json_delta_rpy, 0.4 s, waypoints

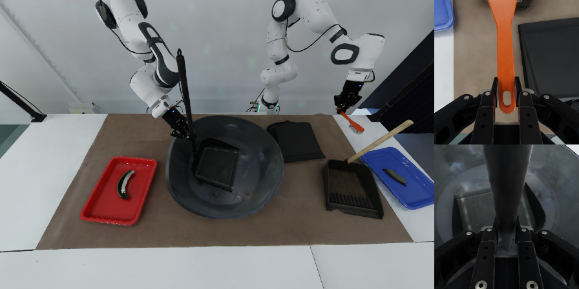R 509 -124 211, 40 65 -65, 86 -52 0, 21. L 343 672 223, 36 1 -93, 1 -100 -1, 24. Camera 977 -40 803, -58 4 -81, 3 100 3

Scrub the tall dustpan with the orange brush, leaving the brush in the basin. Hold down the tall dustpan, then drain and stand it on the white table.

{"right": {"position": {"x": -0.2, "y": 0.1, "z": -2.9}, "rotation": {"roll": -0.2, "pitch": 0.2, "yaw": 0.1}, "grip": 0.00}, "left": {"position": {"x": 7.4, "y": -63.8, "z": 16.5}, "rotation": {"roll": 0.2, "pitch": 0.6, "yaw": -10.1}, "grip": 0.00}}
